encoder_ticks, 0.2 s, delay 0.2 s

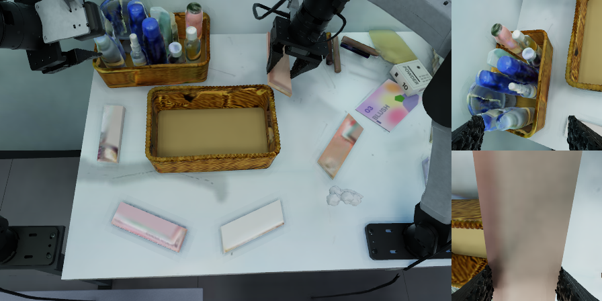R joints 32 120 112 -80 -18 38, 315 -133 137, -15 28 -95, -12 -96 -26, 48. L joints -30 70 72 -46 12 52, 280 197 271, 51 -53 -68, -85 -20 -48, 63. Camera -120 5 716, 41 -4 -91, -2 -100 3
2416,3414,3323,1132,1840,2482,48,1705,2839,2867,1525,2183,2634,63

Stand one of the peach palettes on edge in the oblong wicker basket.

2409,3371,3285,1145,1640,2234,42,1618,2986,2908,1638,2303,2936,62
